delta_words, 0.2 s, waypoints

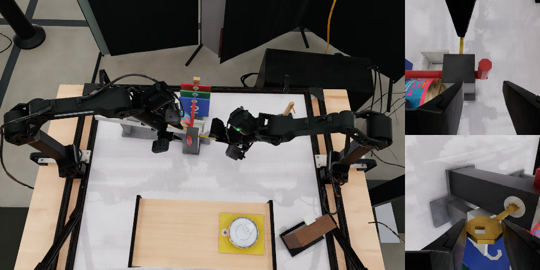R 57 934 400, -69 70 19, -70 -71 7, 30. L -62 858 383, 60 80 -5, -8 0 -100, 32. Camera 1066, 1 92 40, 100 -1 0

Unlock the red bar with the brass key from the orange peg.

R left 5 tipaway 0 close 30 L right 0 close 1
